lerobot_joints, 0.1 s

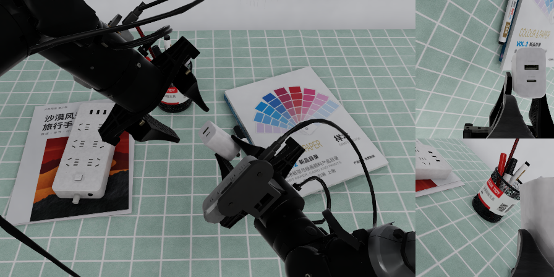R joints 57 101 -36 38 -56 -56, 305 -9 151, 88 44 -18, 45 -67 58, 27. L joints -27 86 -83 -27 64 -46, 308 55 223, 17 -54 -82, 45 -70 55, 48. Camera 11 33 553, 62 -2 -78, -3 -100 0
{"right_j1.pos": 57.4, "right_j2.pos": 100.6, "right_j3.pos": -36.0, "right_j4.pos": 37.6, "right_j5.pos": -55.8, "right_j6.pos": -55.6, "right_grip.pos": 27, "left_j1.pos": -27.3, "left_j2.pos": 86.1, "left_j3.pos": -82.6, "left_j4.pos": -27.1, "left_j5.pos": 64.0, "left_j6.pos": -46.0, "left_grip.pos": 48}

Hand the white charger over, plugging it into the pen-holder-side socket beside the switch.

{"right_j1.pos": 57.7, "right_j2.pos": 100.4, "right_j3.pos": -36.3, "right_j4.pos": 38.1, "right_j5.pos": -55.9, "right_j6.pos": -55.8, "right_grip.pos": 0, "left_j1.pos": -27.5, "left_j2.pos": 86.2, "left_j3.pos": -82.8, "left_j4.pos": -27.3, "left_j5.pos": 64.2, "left_j6.pos": -46.3, "left_grip.pos": 48}
